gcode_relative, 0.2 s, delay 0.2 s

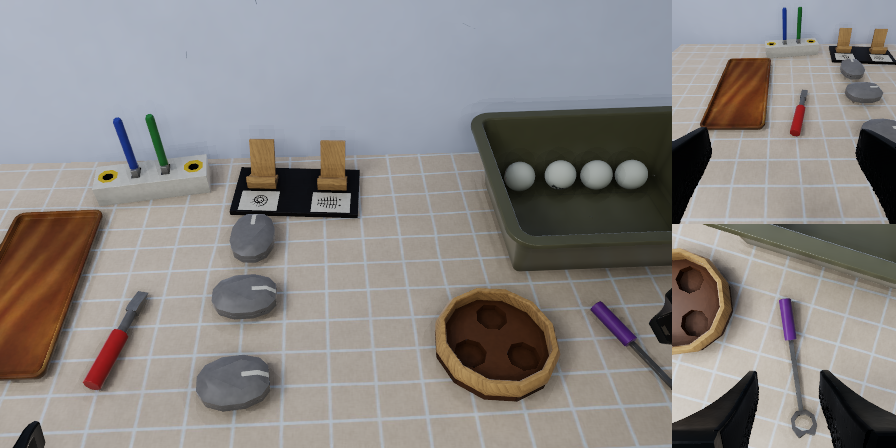R 295 -281 105, 37 7 -93, 32 -95 5, 47. L 173 300 147, 93 3 -36, 2 -100 -3, 100. Camera 10 27 525, 70 1 -71, -1 -100 -2

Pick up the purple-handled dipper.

T1 G91 G1 X1.5 Y2.0 Z-10.9 A-0.2 B0.3 C0.3 S41.8
